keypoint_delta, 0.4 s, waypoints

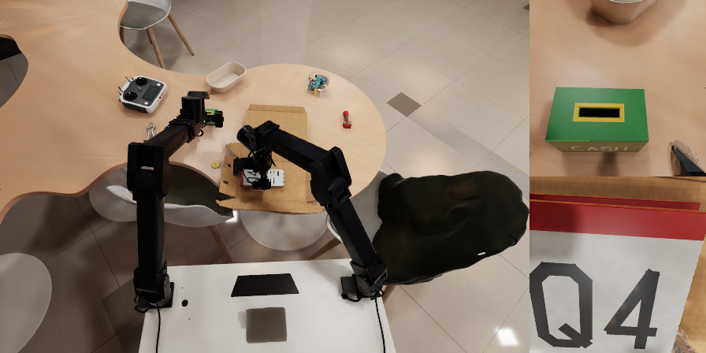R -1 856 526, 1 100 0, 3 0 100, 86. L -227 799 772, 6 60 80, 100 -1 -7, 87. Camera 875, 0 85 53, 100 -1 0

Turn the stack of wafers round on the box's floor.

R499504500500499514499499487 L500500500505500500496500500
